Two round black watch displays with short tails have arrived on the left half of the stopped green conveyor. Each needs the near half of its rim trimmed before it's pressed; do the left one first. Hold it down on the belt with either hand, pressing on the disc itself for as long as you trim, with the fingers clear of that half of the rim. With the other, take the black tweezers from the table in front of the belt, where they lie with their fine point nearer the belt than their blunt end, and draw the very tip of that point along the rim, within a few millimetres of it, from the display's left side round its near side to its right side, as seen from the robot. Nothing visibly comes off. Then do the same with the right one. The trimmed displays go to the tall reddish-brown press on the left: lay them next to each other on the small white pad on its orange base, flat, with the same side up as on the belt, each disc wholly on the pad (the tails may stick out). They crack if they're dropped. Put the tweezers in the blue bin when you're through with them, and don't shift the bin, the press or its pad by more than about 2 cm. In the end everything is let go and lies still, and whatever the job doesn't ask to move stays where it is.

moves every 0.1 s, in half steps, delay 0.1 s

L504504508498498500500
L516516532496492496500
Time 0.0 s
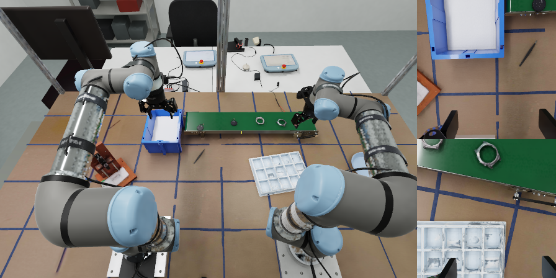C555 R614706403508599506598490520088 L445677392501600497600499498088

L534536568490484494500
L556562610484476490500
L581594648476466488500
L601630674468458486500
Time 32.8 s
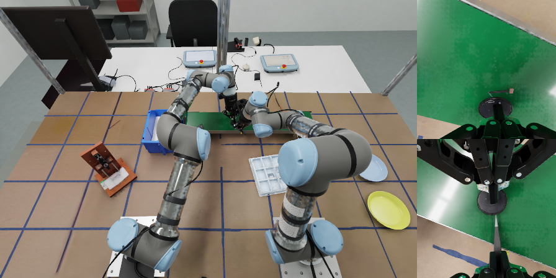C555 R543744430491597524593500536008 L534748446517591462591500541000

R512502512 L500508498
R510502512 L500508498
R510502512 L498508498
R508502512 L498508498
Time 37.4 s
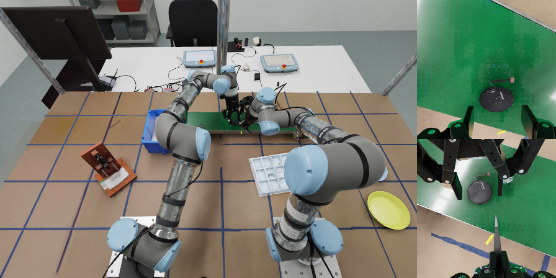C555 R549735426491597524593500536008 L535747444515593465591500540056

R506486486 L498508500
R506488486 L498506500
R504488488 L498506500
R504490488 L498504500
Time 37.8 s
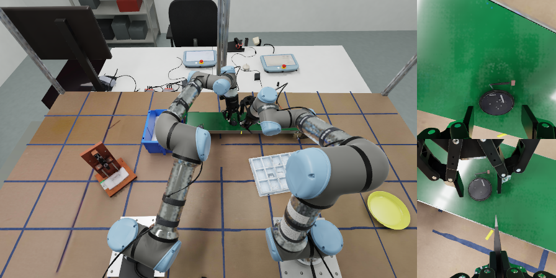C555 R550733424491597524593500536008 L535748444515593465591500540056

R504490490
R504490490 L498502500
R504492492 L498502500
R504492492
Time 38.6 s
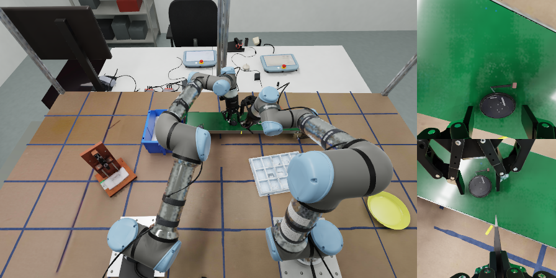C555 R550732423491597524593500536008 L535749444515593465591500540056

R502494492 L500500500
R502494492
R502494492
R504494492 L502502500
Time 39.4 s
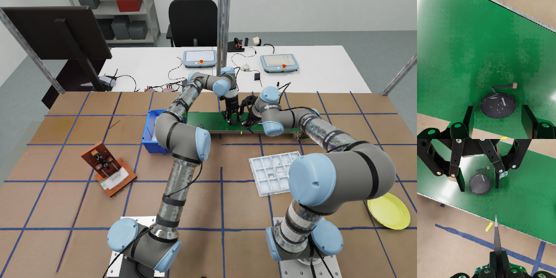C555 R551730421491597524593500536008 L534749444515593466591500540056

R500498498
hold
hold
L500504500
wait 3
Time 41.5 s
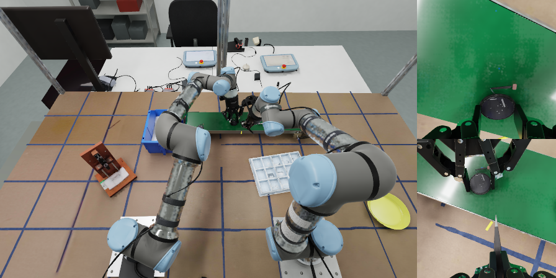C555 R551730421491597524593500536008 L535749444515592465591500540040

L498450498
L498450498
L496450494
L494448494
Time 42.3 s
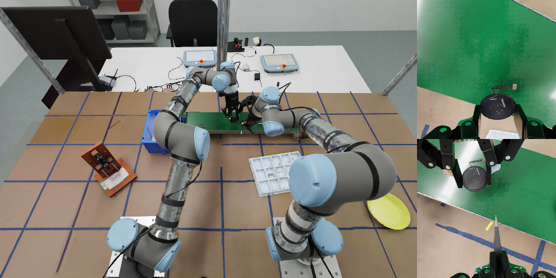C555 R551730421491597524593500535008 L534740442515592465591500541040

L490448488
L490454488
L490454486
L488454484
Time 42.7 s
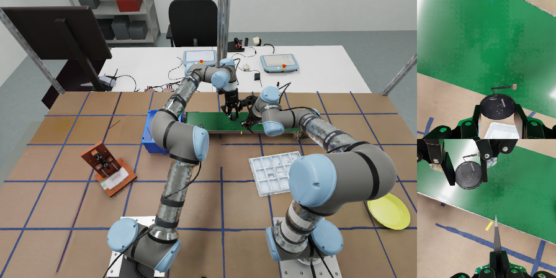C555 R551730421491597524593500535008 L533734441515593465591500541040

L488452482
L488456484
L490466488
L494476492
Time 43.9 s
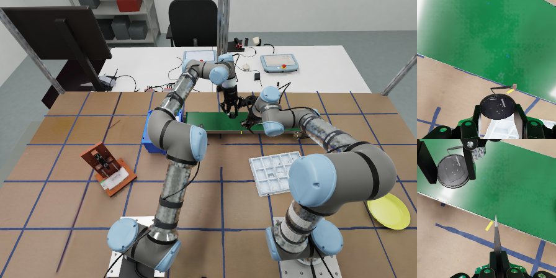C555 R551730421491597524593500535008 L531727438515593466591500541040

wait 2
L496500502
L486496506500494502490
L470488512502486504490
L446478520502476508490
L422468526504464510490
L398458530504454512490
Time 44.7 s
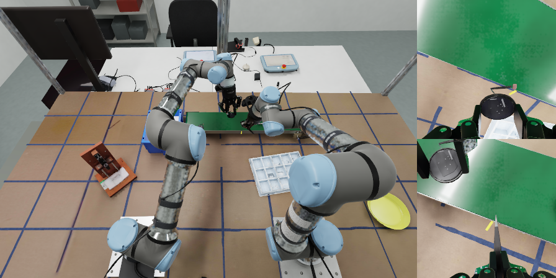C555 R551730421491597524593500535008 L528725439516593467589501545040

L374450532506444514490
L352442533506434516490
L330438527508424516490
L312434521508416518490
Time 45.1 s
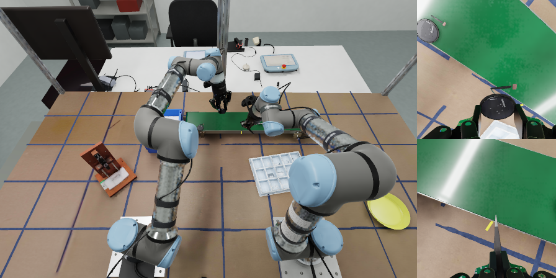C555 R551730421491597524593500535008 L513719443517595472577505563040

L294432509508408518490
L282434495508400520490
L270436479508392518490
L264440461508386518490
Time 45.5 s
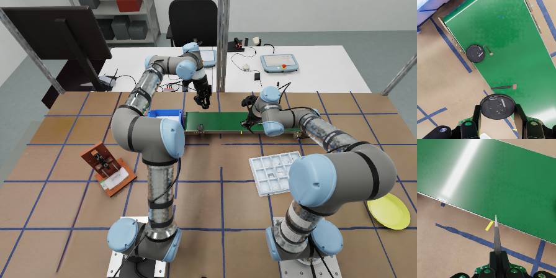C555 R551730421491597524593500535008 L490711445518597482548507587040

L260448443508380518490
L260456423508376516490
L264466405508372514490
L272476385510370514490
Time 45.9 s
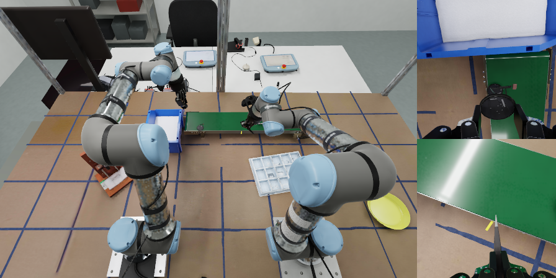C555 R551730421491597524593500535008 L461704439516598494501506600040

L282488369510368512490
L293500355512366510490
L307512343514364508490
L323526335514364506490
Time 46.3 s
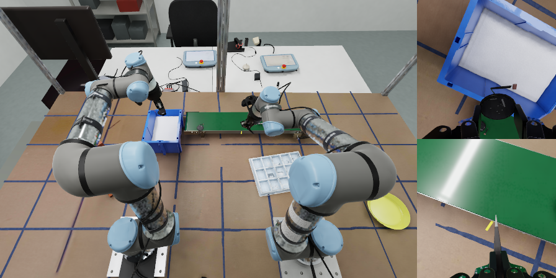C555 R551730421491597524593500535008 L434702424511599506448500586040

L339538329516366504490
L357550327518368504490
L375560326518372502490
L391568328520376502490
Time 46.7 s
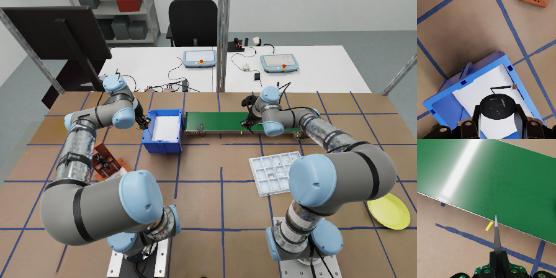C555 R551730421491597524593500535008 L414705403502599516411494544040

L407576334520380500490
L421582342522386500490
L435586352522392498490
L445588362522400498490
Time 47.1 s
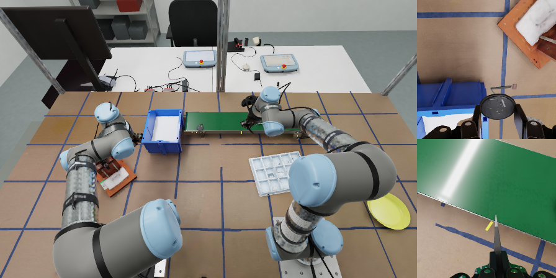C555 R551730421491597524593500535008 L402714383491597523400492495040

L456586374520406498490
L464582388520416498490
L472576402518424500490
L478570418516434500490
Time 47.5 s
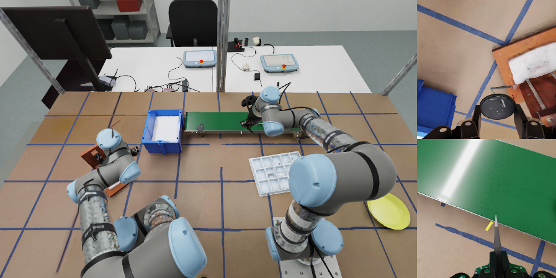C555 R551730421491597524593500535008 L396724367482595526410495456040

L484560432514446500490
L488548448512456500490
L490536462508470500490
L494522476506480500490
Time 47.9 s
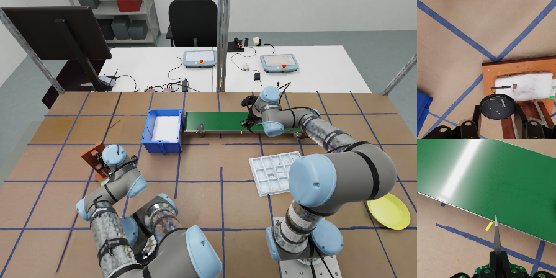C555 R551730421491597524593500535008 L394731359476593527423499436040

L496512486504488500490
L498506494502494500490
L498504498
hold
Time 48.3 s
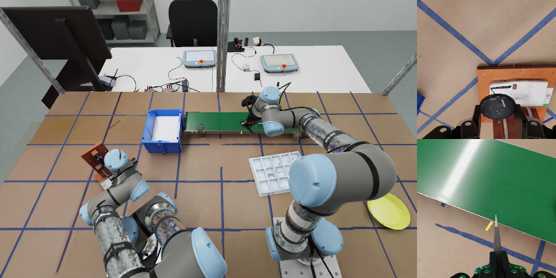C555 R551730421491597524593500535008 L393733356474593527428500431040

hold
hold
hold
L490506500
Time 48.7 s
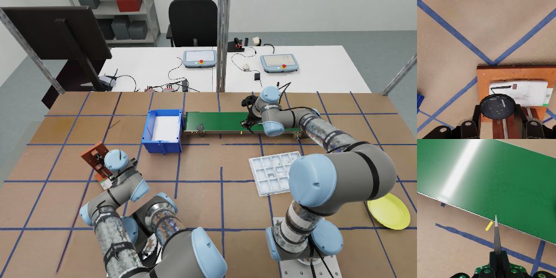C555 R551730421491597524593500535008 L393734356474593527428500431040

L480512500
L470518500
L468518500
L464522500
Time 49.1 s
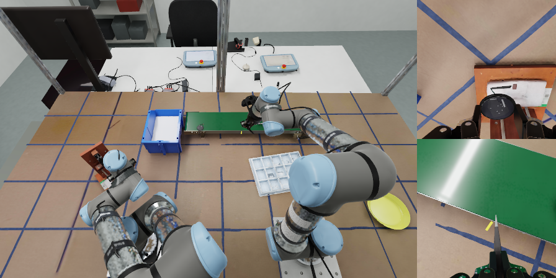C555 R551730421491597524593500535008 L391735356474593527428500430040

L464522500
L462524500
L464522500
L464524500
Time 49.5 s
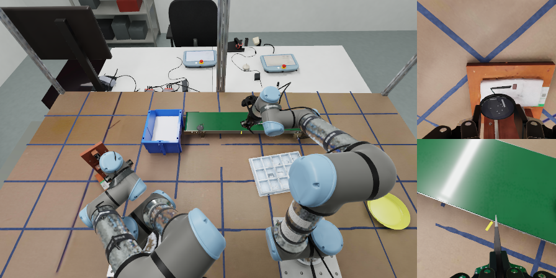C555 R551730421491597524593500535008 L387737356474593527428500430040

L464524500
L462526502
L464524502
L464524502
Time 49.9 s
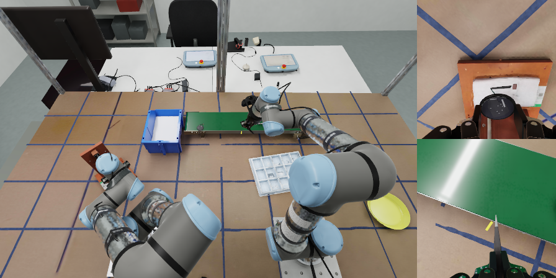C555 R551730421491597524593500535008 L382740356474593527428500430040

L464526502
L464526502
L466526502
L466526502
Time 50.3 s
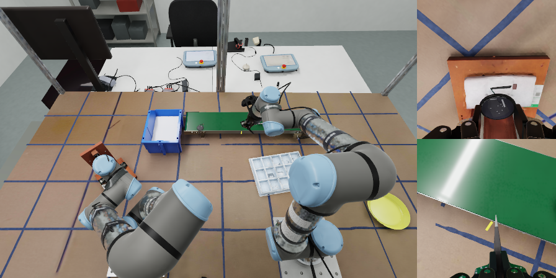C555 R551730421491597524593500535008 L378744357474593527428500430040

L466528502
L466530502
L468528502
L468528502
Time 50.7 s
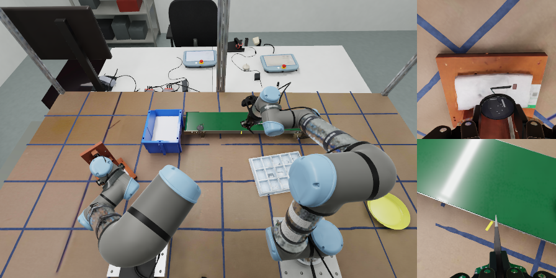C555 R551730421491597524593500535008 L373747357474593527428500430040

L468530502
L468532504
L470530504
L472532504500498500490
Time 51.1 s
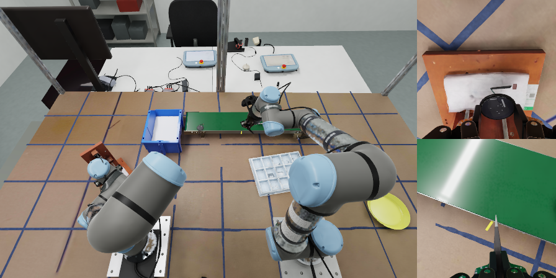C555 R551730421491597524593500535008 L370751357474593527428500430040

L474534504
L474538506
L478536506
L482532506
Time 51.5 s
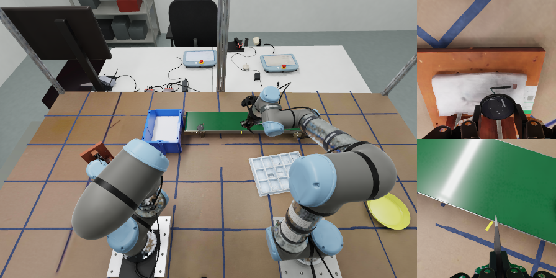C555 R551730421491597524593500535008 L366755358474593527429500430040

L484528504
L488522504
L492520504
L494514504
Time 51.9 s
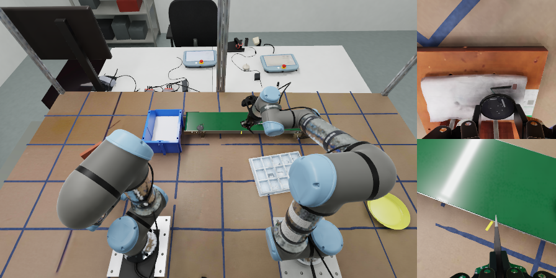C555 R551730421491597524593500535008 L364758358474593526429500430040

L496512504
L498508502
L498506502
L500504502500500500514
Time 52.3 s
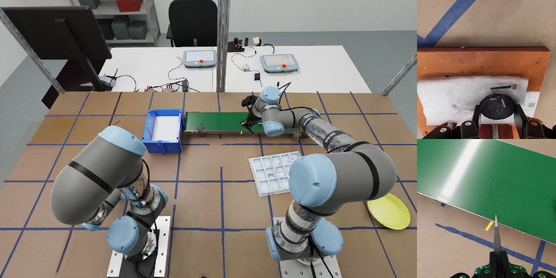C555 R551730421491597524593500535008 L364760358474593526429500430040

L500502502500500500509
L500502502500500500509
L500500502500500500509
L500500502500502500509
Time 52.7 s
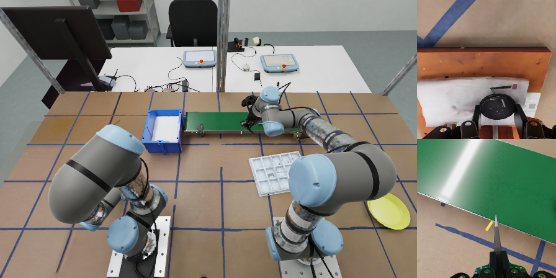C555 R551730421491597524593500535008 L364761358474593526429500429046

hold
L500494500
L500490500
L508480498
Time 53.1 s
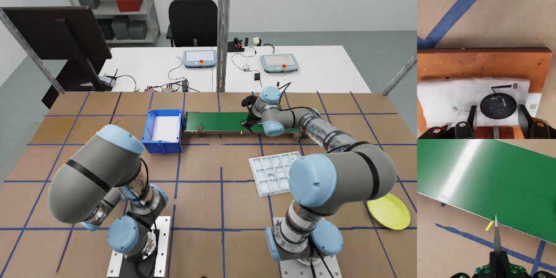C555 R551730421491597524593500535008 L364761358474593526429500430049

L514472496
L520466494
L526464492
L520470494
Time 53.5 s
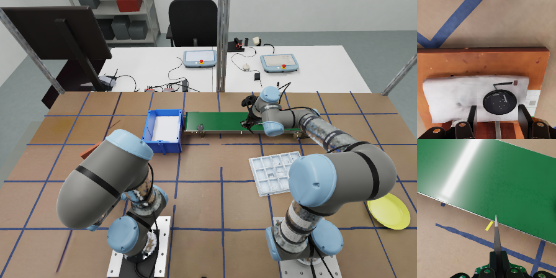C555 R551730421491597524593500535008 L365758358474593527428500430049

L526474494
L530476492
L534476492
L538474490
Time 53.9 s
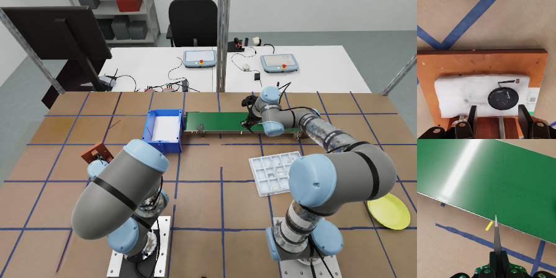C555 R551730421491597524593500535008 L368754358474593527428500430049

L530480492
L532480492
L534482492
L538482492
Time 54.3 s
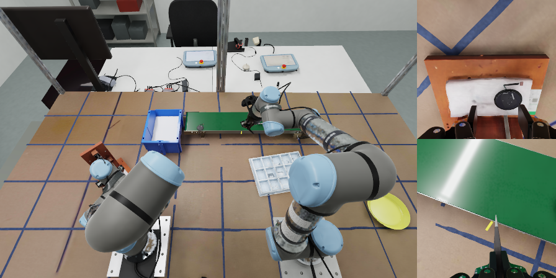C555 R551730421491597524593500535008 L372751357474593527428500430049

L542480490
L534484492
L534486492
L532488492
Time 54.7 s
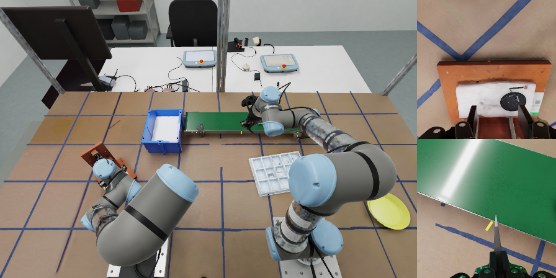C555 R551730421491597524593500535008 L376749356474593527428500430049

L532488492
L532488492
L530490494
L528490494
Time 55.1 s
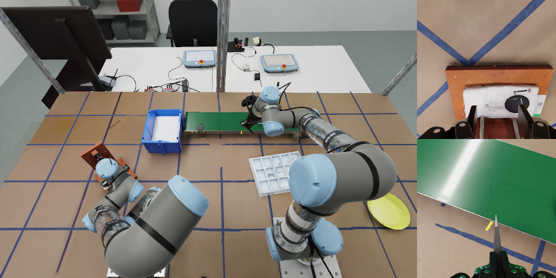C555 R551730421491597524593500535008 L380747355474593527428500430049

L522492494
L520492494
L518494494
L518494496
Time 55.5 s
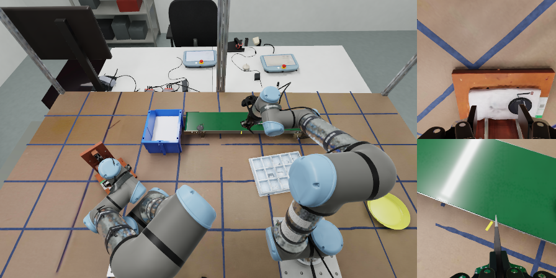C555 R551730421491597524593500535008 L383746355474593527428500430049

L516494496
L516496496
L514496496
L512496498
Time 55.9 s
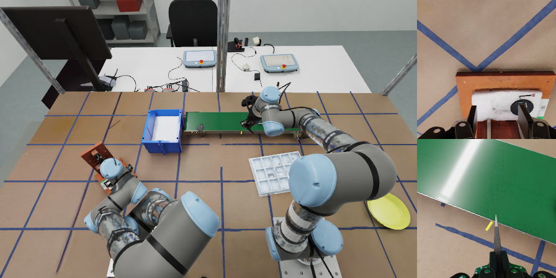C555 R551730421491597524593500535008 L385745354474593527428500430049

L512496498
L510496498
L510496498
L508496498
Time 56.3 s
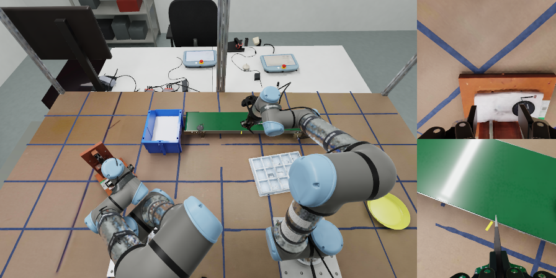C555 R551730421491597524593500535008 L386745354474593527428500430049

L508496498
L506496498
L506496498
L506496498
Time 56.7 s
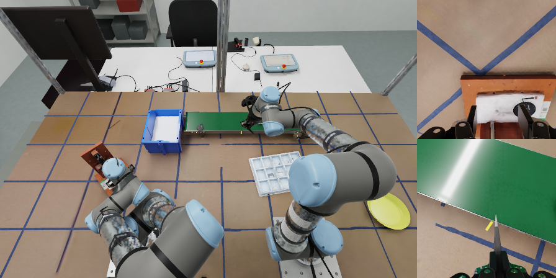C555 R551730421491597524593500535008 L387745354474593527428500430049

L506496498
L508496498
L508496498
L506496498
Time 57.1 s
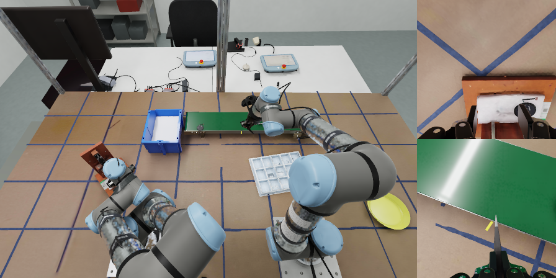C555 R551730421491597524593500535008 L388744353474593527428500430049

L504496500
hold
hold
hold
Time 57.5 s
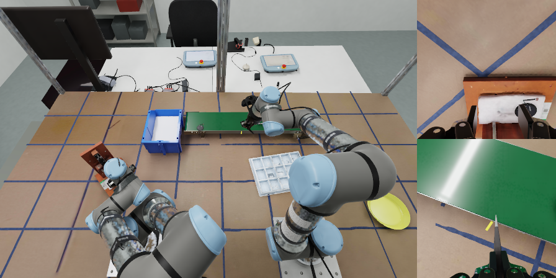C555 R551730421491597524593500535008 L389744353474593527428500430049

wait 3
L500496504498504500500
L500492508496510500500
L502488514494518502500
L504482522490528502500
L504478530488536502500
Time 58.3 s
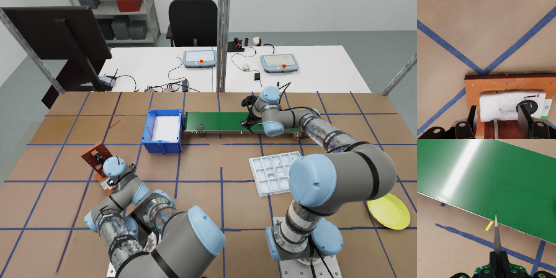C555 R551730421491597524593500535008 L389743354474593526426499433049

L506472536484544502500
L508468544482552502500
L510464552480560502500
L512460558480568504500
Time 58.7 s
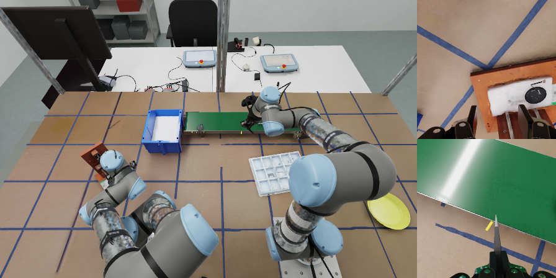C555 R551730421491597524593500535008 L390739358478594525416494447049

L514458566478576504500
L518456572476584504500
L522456580476590504500
L526456586474596502500
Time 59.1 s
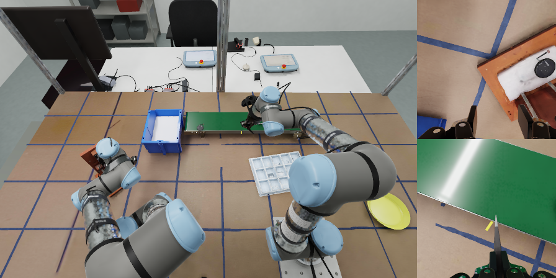C555 R551730421491597524593500535008 L391734366484596522404489475049

L532456592474600502500
L538458598474604502500
L544460602476610502500
L552462606476614502500
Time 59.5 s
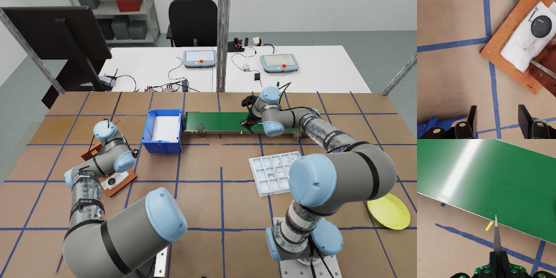C555 R551730421491597524593500535008 L395729377491598517402488517049

L558466610476618500500
L566470612476620498500
L574474614478622498500
L582480614478624496500
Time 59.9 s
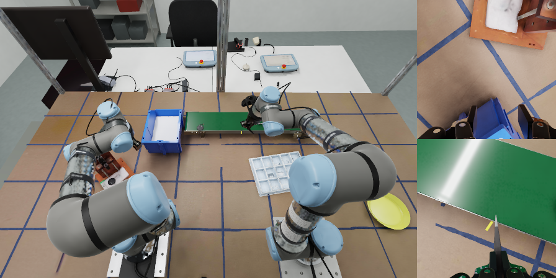C555 R551730421491597524593500535008 L401724390497599510422491562049

L590484612478626494500
L598490610480626494500
L606494606480626492500
L612500602480626490500
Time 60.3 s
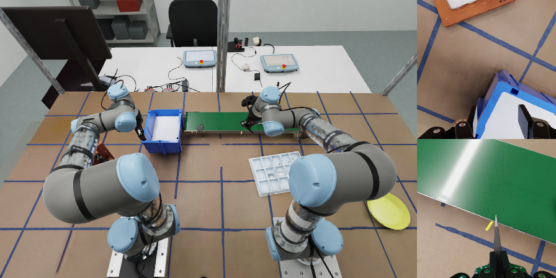C555 R551730421491597524593500535008 L412721404502600501464499593049

L620506598480624488500
L624510592480624486500
L630516586482622486500
L632520578482618484500
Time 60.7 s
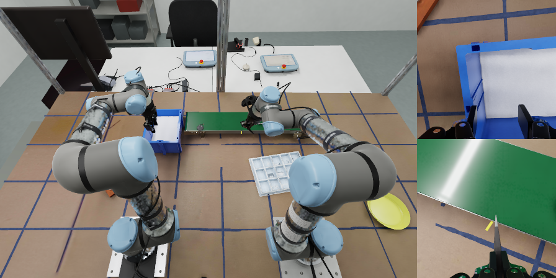C555 R551730421491597524593500535008 L425721416504600491515508599049

L636524569482616482500
L636526561482612482500
L636530553482608482500
L634532544482604480500
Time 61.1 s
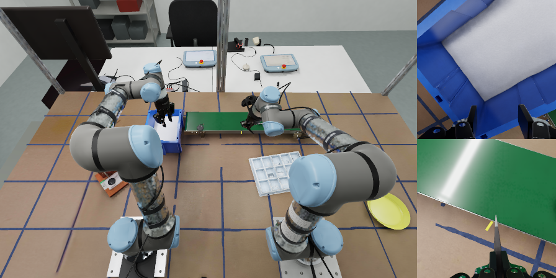C555 R551730421491597524593500535008 L442724425504598482560512579049

L630534538482598480500
L626536530484592480500
L620536524484586482500
L614536518484580482500
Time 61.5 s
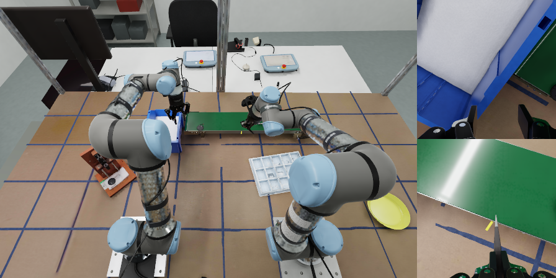C555 R551730421491597524593500535008 L457727430503596473588511547049

L606534512486574484500
L596532508486566484500
L586530504488558486500
L574528502488550488500
